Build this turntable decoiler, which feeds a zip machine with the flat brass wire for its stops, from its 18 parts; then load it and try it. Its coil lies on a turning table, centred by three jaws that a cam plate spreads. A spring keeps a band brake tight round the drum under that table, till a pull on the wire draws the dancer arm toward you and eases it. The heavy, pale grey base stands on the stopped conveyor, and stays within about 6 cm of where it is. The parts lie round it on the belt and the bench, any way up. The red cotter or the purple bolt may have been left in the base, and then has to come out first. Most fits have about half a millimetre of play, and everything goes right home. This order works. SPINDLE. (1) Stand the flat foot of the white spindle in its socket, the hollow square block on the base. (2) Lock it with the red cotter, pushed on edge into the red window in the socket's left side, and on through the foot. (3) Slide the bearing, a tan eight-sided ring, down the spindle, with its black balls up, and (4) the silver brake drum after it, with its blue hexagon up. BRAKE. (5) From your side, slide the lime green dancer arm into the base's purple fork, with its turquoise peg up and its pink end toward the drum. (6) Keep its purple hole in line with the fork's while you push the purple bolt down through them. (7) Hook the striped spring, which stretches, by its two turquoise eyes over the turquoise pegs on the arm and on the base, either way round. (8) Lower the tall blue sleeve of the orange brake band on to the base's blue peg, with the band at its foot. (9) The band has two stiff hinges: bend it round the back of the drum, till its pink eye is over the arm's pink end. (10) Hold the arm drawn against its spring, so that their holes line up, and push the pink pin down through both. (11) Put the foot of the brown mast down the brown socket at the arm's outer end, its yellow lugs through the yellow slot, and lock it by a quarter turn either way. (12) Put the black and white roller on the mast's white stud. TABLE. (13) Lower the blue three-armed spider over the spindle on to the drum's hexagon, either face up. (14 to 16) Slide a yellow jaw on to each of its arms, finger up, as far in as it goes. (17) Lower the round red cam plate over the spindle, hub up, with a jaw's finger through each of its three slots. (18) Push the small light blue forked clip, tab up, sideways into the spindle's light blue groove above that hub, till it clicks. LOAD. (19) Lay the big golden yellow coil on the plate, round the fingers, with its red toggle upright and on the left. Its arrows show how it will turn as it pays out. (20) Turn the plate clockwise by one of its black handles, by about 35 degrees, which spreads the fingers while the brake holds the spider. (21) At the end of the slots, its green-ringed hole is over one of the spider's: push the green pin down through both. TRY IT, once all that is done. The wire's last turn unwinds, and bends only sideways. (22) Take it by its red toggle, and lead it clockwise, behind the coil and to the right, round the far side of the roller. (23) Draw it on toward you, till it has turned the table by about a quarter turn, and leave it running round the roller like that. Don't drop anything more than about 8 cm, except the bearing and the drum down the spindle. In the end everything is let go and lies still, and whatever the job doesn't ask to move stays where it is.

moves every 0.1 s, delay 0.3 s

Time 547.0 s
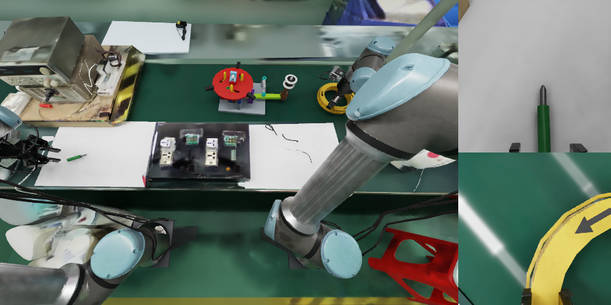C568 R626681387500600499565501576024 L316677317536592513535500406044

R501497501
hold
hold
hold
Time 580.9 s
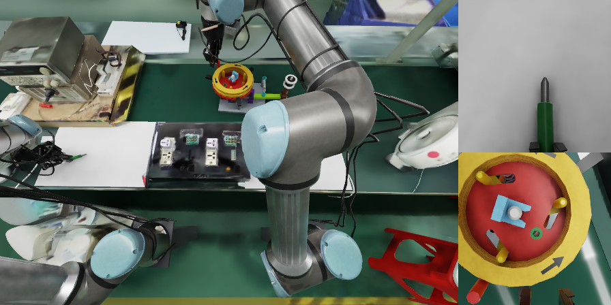C568 R483633402493600499464497407026 L318689318535593514536500407014

R506496500500501501500
R525481500500504503500
R554459498501509507500
R587432492501515511500
R618409481502521516500
R599423482502518513500
R614412468504522516500
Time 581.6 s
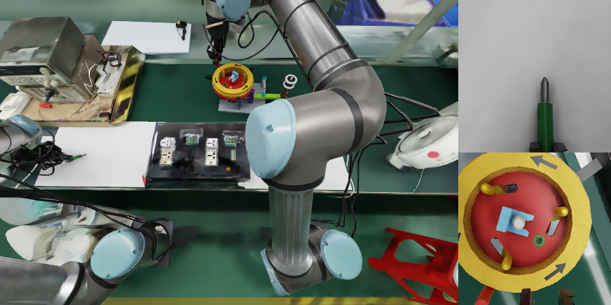C568 R489629402491600500461496408026 L318689318535593514536500407014

R583435473503516512500
R599422456505521515500
R574441464504516512500
R590428446506521515500
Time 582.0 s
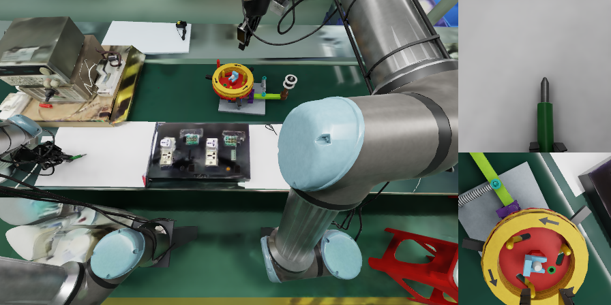C568 R515609398479598504447492416026 L318689318535593514536500407014

R597419428509526518500
R578434438508522515500
R578431424511525516500
R570434416513526516500
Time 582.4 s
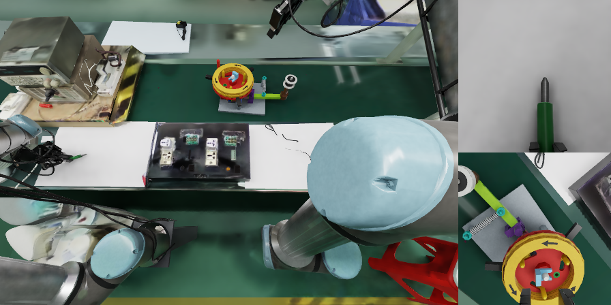C568 R537592388469594512435488425026 L318689318535593514536500407014

R552450432510521513500
R545452428512522513500
R535459430513522512500
R529464433513522511500
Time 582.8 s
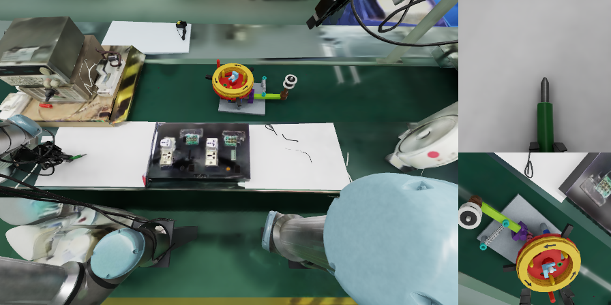C568 R557575371461588527423484438026 L318689318535593514536500407014

R521471441513520509500
R514480456510515507500
R508488471507510504500
R504493484504506502500
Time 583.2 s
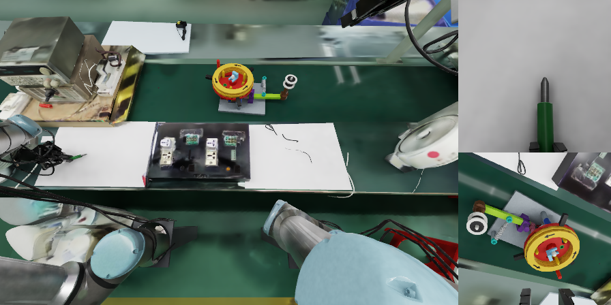C568 R567564354458580543415481452026 L318689318535593514536500407014

R502497492502503501500
R500498496
hold
hold
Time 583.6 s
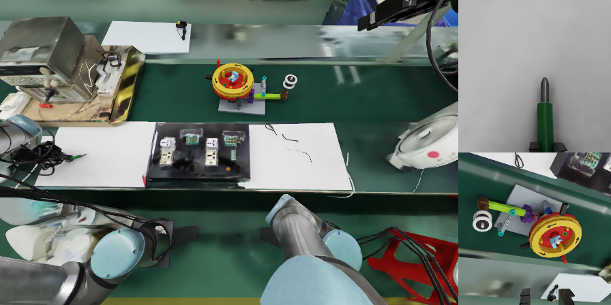C568 R569560345460575552411481459026 L318689318535593514536500407014

hold
hold
hold
hold
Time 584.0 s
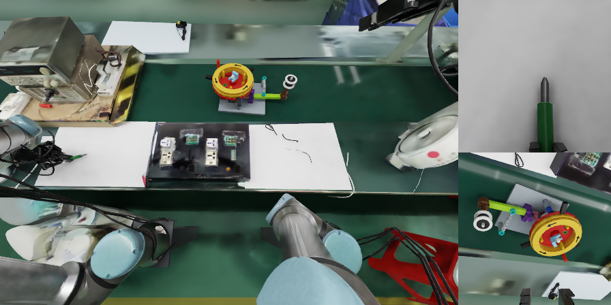C568 R569560344460575553411480460026 L318689318535593514536500407014

L500495499
L500489499
L501484499
L500478500
L499475501
L499479501
L499484501
L499490501
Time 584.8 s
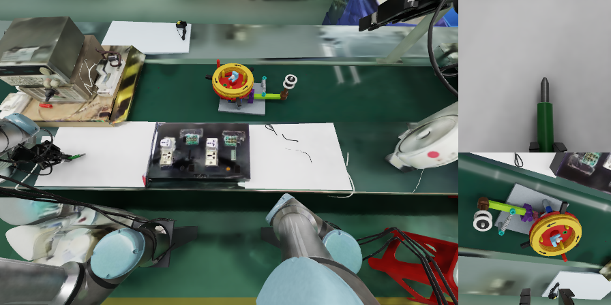C568 R569560344460575553410480460026 L319687317536593513536499407014

L499493501
L499495501
L499497501
L499498501
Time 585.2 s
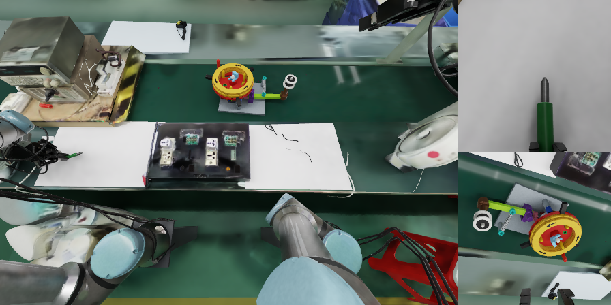C568 R569560344460575553411480460026 L318683317536593513536500407014

hold
hold
hold
hold
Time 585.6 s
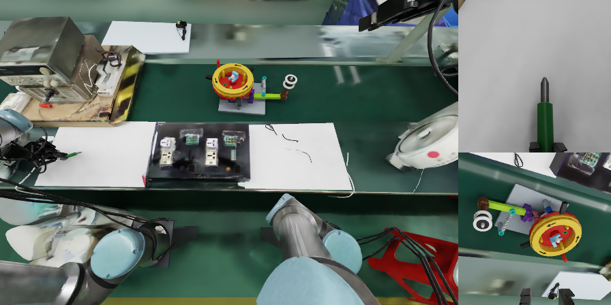C568 R569560344460575553411480460026 L318682317535593513536500407014

L503500503501502500490
L510496515504507501490
L521490532509514503490
L537482553515523505490
L557473573521532507490
L578464590528542509490
L566470574523535507490
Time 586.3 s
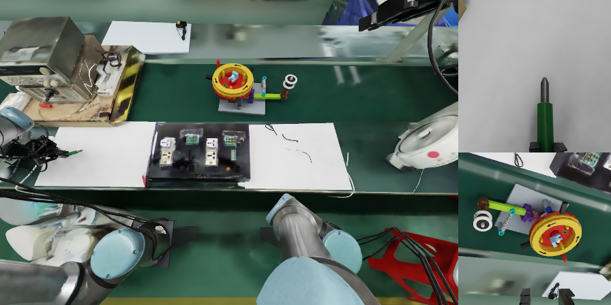C568 R569560344460575553411480460026 L320681321535593514530503405014

L584463581527541508490
L604455585532548509490
L588463567526539507490
L612453571532547509490
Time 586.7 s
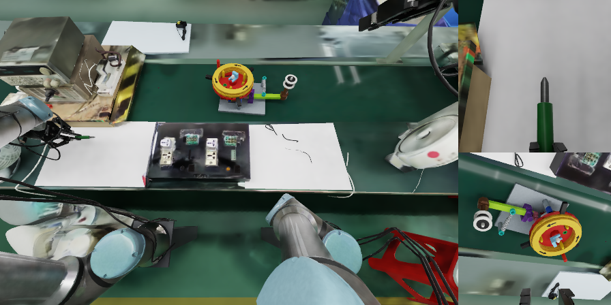C568 R569560344460575553411480460026 L335674340534591522501523403014

L586465550524535506490
L612454553531544507490
L587465538524534505490
L617452540532544507490
